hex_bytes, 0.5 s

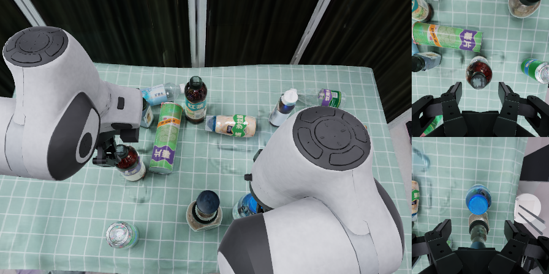R 124 577 102, 0 100 0, 1 0 -100, 76. L -168 610 220, 3 100 0, 1 0 -100, 53. Camera 844, 4 93 37, 100 -4 0

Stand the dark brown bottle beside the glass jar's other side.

8008008008008008001A87F37EE8547F57BA8075D5
